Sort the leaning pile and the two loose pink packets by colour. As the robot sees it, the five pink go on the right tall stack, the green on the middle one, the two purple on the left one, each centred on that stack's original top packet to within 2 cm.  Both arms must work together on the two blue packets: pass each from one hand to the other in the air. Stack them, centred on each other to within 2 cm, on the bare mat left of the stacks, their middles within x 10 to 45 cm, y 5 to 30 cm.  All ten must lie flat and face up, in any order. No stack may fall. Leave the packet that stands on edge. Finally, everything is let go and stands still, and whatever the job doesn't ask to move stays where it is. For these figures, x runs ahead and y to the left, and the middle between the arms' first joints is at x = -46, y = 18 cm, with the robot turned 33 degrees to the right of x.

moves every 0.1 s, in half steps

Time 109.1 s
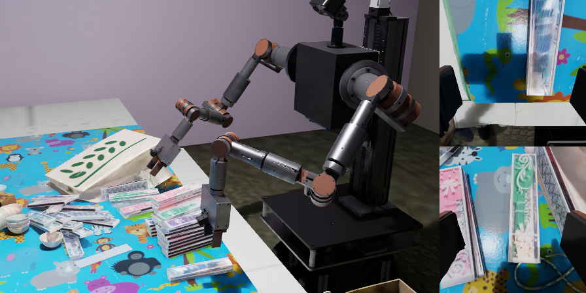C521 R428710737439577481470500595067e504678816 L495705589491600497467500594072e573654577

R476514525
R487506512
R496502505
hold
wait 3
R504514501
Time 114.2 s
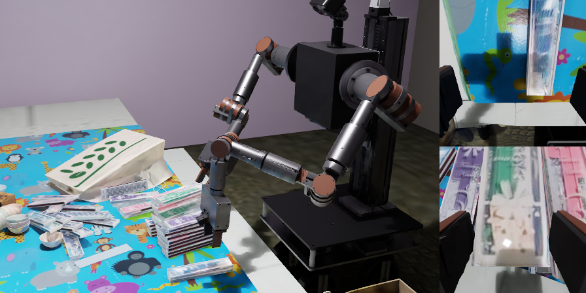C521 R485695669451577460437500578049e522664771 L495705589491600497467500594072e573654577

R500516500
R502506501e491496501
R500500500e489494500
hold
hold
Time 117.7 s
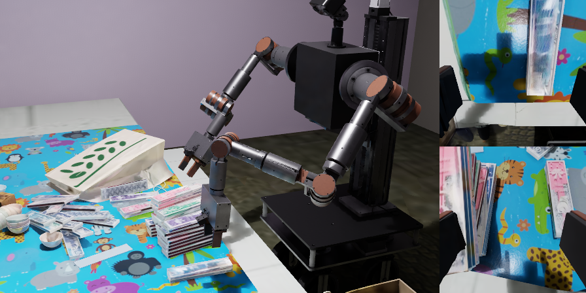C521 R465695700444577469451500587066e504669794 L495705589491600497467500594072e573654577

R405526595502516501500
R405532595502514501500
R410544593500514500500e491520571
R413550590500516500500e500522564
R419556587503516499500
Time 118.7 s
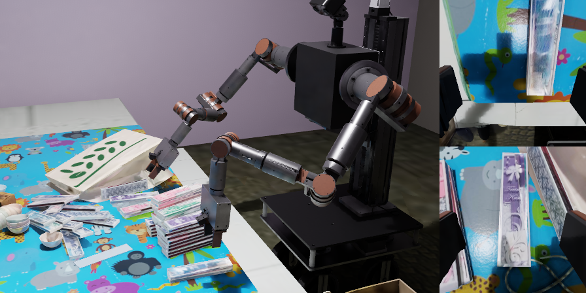C521 R426714739439577483472499596066e498673823 L495705589491600497467500594072e573654577

R490506511
R496502505e507506498
Re508506496
hold
hold
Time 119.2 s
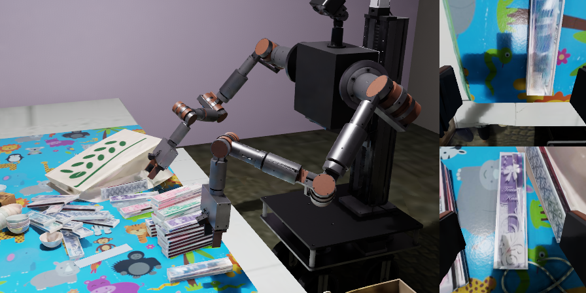C521 R426715740439578483472499596066e499674823 L495705589491600497467500594072e573654577

hold
R504514500500502500500
R508530501
R516558504
R521578506
R519580505
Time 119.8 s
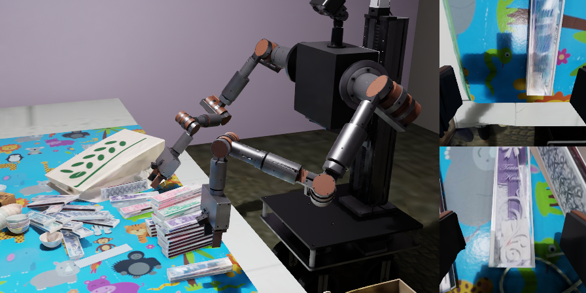C521 R428725740439577483472499596066e503677824 L495705589491600497467500594072e573654577

R512570502
R507554505
R506536502
R502518501500502500473
R501504498500502500473e510506495
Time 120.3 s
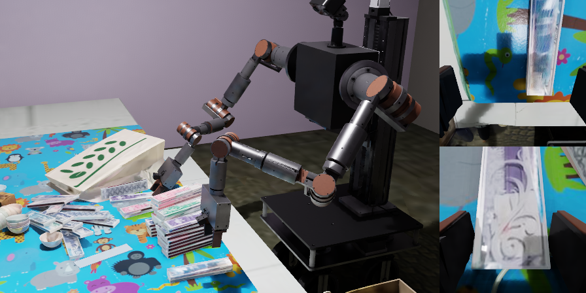C521 R430737741439577483473499596049e507680823 L495705589491600497467500594072e573654577

R500500500500500500491
R502500501498500499491
R502500501500500500491
R500486500
R501472498
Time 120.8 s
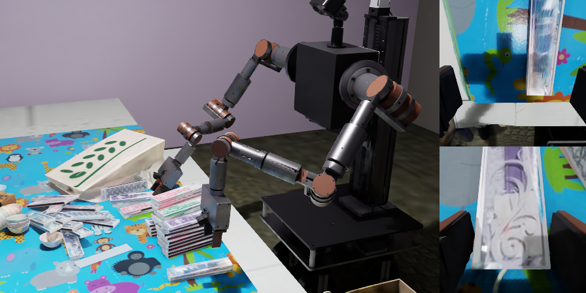C521 R430736740439577483473499596049e507681823 L495705589491600497467500594072e573654577

R501456492
R503444486
R502452484
R500470487
R500486494
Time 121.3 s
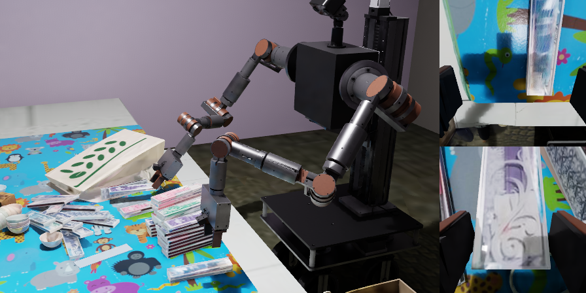C521 R430726738438577483473499596049e505679821 L495705589491600497467500594072e573654577

R501496498
hold
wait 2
R509488493 L498486512
R518478485500498500490 L498470523
R536456471498494499490 L494442545501496503500
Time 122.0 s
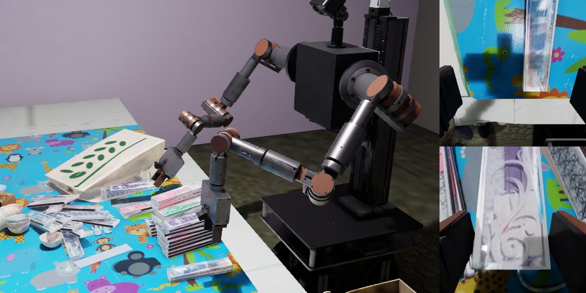C521 R433722736439577483472499596049e505678819 L495700592491600496465500594072e571652578

R551440461498494499490 L492422561501494503500
R562426448499492502490 L489406577500494500500
R573416442499490502490 L490398586500494500500
R574412438498490499490 L487406600501494503500e439472571
R574410438498490499490 L486416608501492503500e440472582
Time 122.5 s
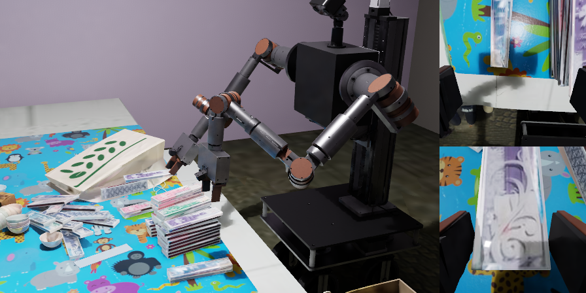C521 R452702722441578478465500594049e505676808 L493676615491600497459500591072e558646591

R576418439499490502490 L486436625502492501500
R578424433499490502490e521484425 L485454627500492500500
R588440428498488499490e534488421 L486474636500492500500
R596458425498488499490 L488488636499490502500
R601476422500488500490 L489494633500490500500
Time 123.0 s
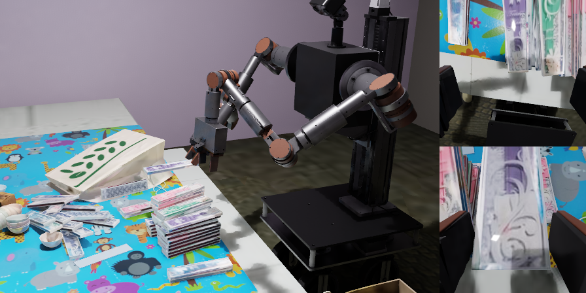C521 R475686704443577472455499589049e512672789 L490668649492600496450500586072e547640616

R603488419497486501490 L489498628502490501500
R599496424498488499490 L491512603502494501500e487480559
R592498430500490500490 L494524579500496500500e492484538
R577498441500490500490 L496528545
R562498455500492500490e514480469 L499526525
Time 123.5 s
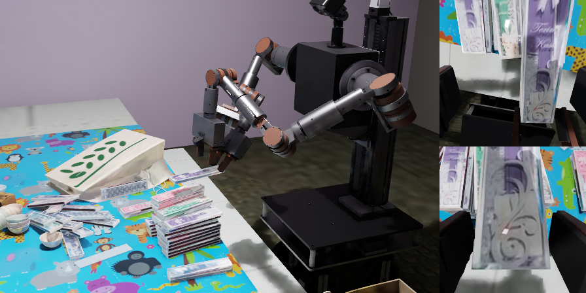C521 R498685686446577467447499585049e523669776 L488672671491600496446499584072e544637630

R544498467498494499490e499480478 L500514511
R528498476 L501504503
R512498490 Le496490488
R505498498 Le496488488
L498500495
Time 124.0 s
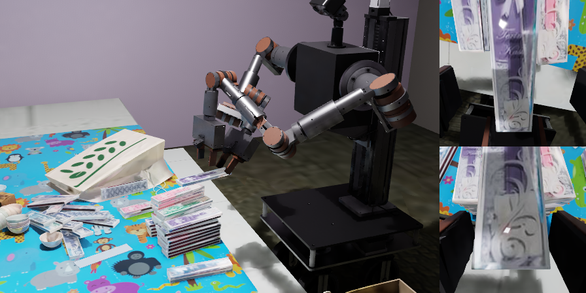C521 R503685682447577465445500583049e523666773 L488674672492600496446499584072e544636629

hold
hold
hold
L502516501
L504532501
L504552500
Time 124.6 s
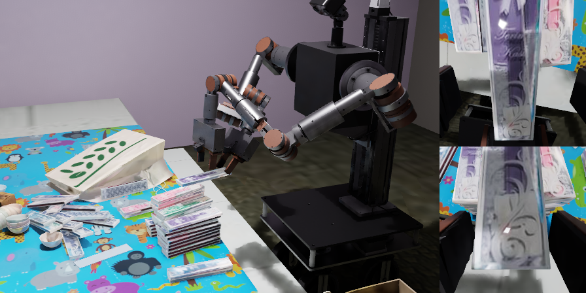C521 R503685682447577465445500584049e523666773 L488678672492600496445499584072e545639629

L504566500
L504552500
L503536499e503508486
L501518498500500500471e499498487
L501504498498500499471
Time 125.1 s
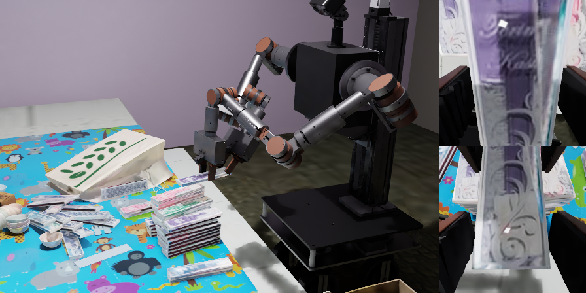C521 R503685682447577465445500584049e523666773 L489688672492600496446499584051e547643626

L500500500500500500490
L500500500500500500494
L500500500500500500494
L500500500500500500494
L500500500500500500504
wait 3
R500502500500500500514
R500500500500500500511
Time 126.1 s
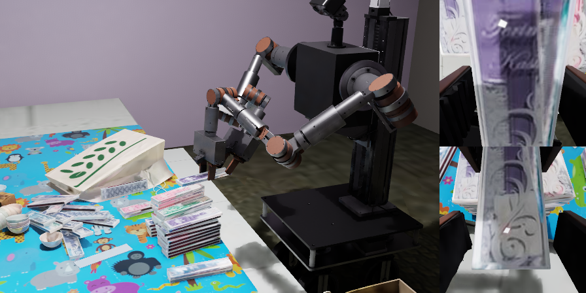C521 R503685682447577465445500584059e523667773 L489688672492600495446499584050e547643626

hold
hold
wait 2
R514500509500500500507
R525500518500500500507
R521506542 L495502483
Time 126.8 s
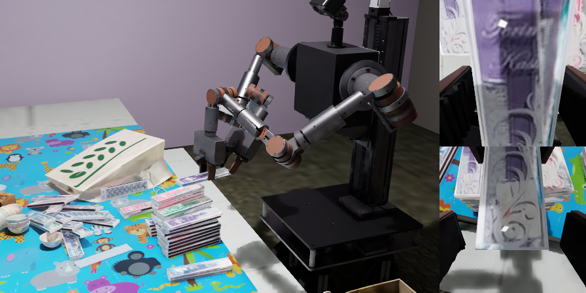C521 R506685685447577465445500583066e523668775 L489688671492600495446500584050e547643625

R512512564e472518541 L491502467
R455516558e446512555 L485504437
R399520548502502501500 L479504413
R383522546 L476506399
R381522545 L473508390
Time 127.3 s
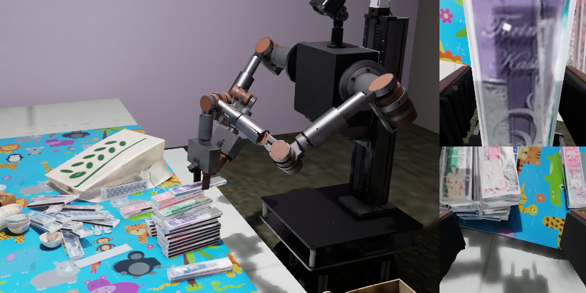C521 R488690699447578466446499584066e511671789 L483690651491600495446500584050e548643614

R383528546499504502500 L481528420
R381532545 L488546446
R388538544 L496542477
R387546546 L501534492
R399552542503504499500 L501518498
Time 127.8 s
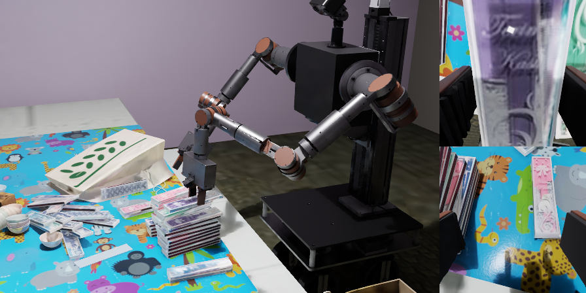C521 R461698709446577466446500584066e501671806 L481698642491600496445499584050e551645607

R406556540e494508540 L502506501e504510508
R426550532e500510530 Le502508507
R443546526
R461530518
R474520514
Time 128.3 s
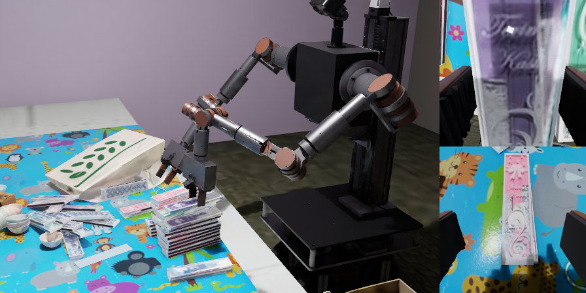C521 R442710716446577467448500585066e499673813 L481699642492600495445500584050e551646608

R487510506
R497504503
hold
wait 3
R502514501 L501512503500498500500
R505530504 L502524507
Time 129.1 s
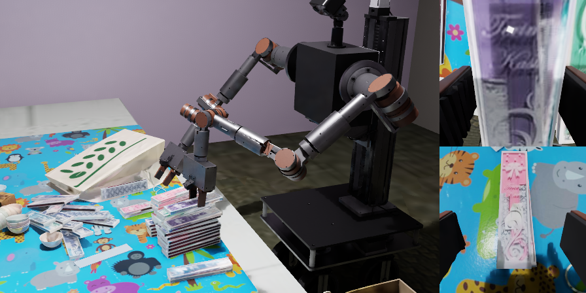C521 R441712716446577467448500585066e499673814 L481700642492600495445500584050e552647608

R514556509 L500538504
R517578511 L501550503
R515578510 L502540501
R512572509 L503528499
R507554505 L501512498500498500514
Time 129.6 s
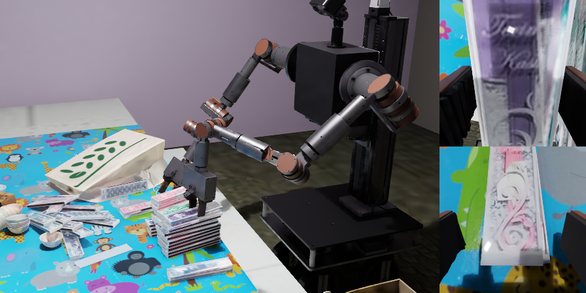C521 R444730719446577467448500585066e505678817 L481709642491600495444499583050e553651609

R504536501 L500502500500498500506
R502516501500502500473 L500484500
R502504501500500500473 L500466500
R501486498500500500490 L498432499
R500472500500500500491 L501406496
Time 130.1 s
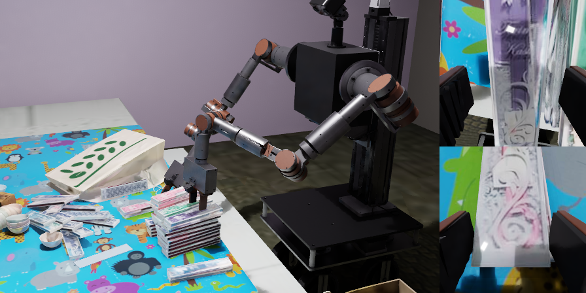C521 R444733719445577467448499585049e506679817 L482702642492600495444500583056e552648609

R503454492500500500491 L523414460499500502516e504492472
R504444489e497496486 L546432423499500502516e526514446
R504452484e501498485 L560464403
R507470486 L567488393
R505486493 L571498390
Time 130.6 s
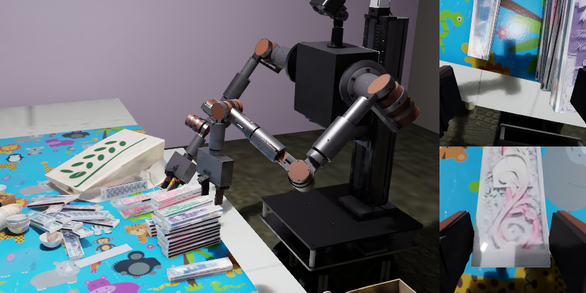C521 R446723716446577467448500586049e505678814 L496687620491599495444500583072e561651592

R501496498 L566496397
L555496414e552520445
L544498427e546516457
L529500451
L521500465
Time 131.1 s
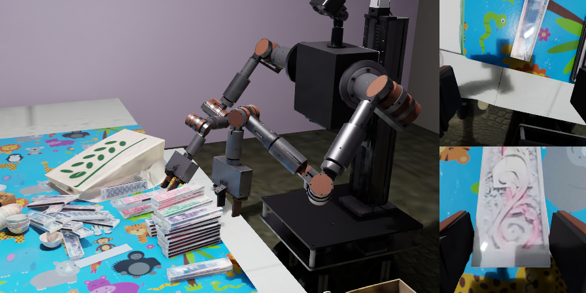C521 R446722716446577467448500585049e505678814 L507686602491599494444500583072e572655579

L510500485
L503500497
hold
hold
R504486495
R508472490
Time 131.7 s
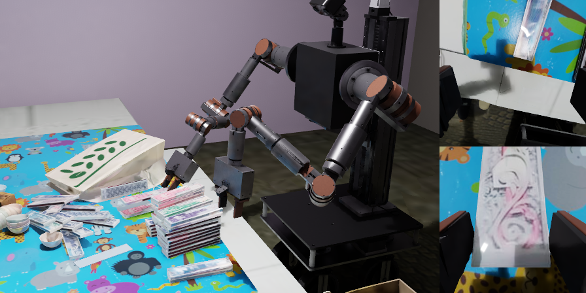C521 R447721716446578468448499586049e505677813 L508686600491599494444500583072e573655578

R518446481499498502490
R524426475499496502490
R532410465498494499490
R537394458
R548404445499494502490
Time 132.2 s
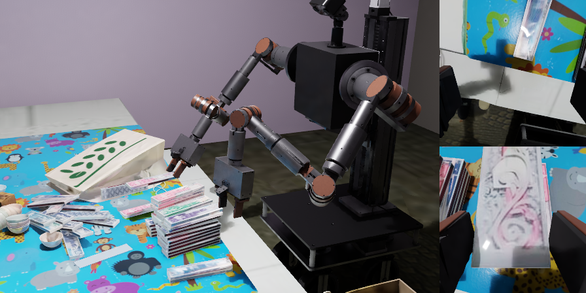C521 R455699708447577466445500584049e503672804 L508686600491599494444500583072e573655578

R561418433499492502490
R576446422498490499490e531486422
R583472415498488499490e544492427
R583494420500490500490
R573502429500492500490
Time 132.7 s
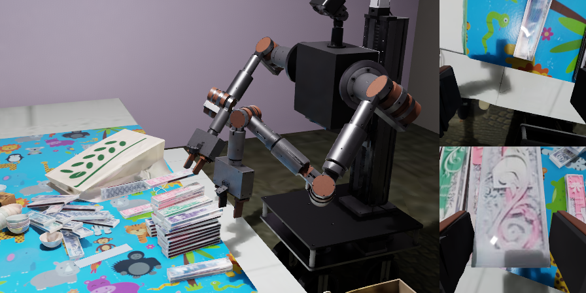C521 R475690688450577461438499579049e510669786 L508686600491599494444500583072e573655578

R546524455500494500490
R520542480
R508540496
R504530501
R500516500
